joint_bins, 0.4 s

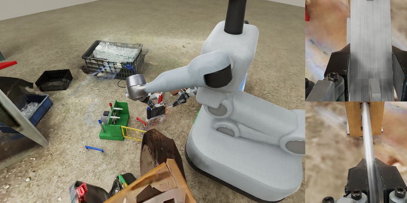R joints -68 39 -31 81 28 21 -3, 270 -153 63, 53 63 -57, 77 -64 0, 8. L joints -2 -75 88 -55 -28 -17 50, 374 -29 108, -36 -44 -82, -77 63 0, 29. Camera -36 773 1090, 34 -62 -71, -88 -48 0

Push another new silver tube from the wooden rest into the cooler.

129 130 128 128 128 126 128 0 128 128 128 128 128 128 128 0
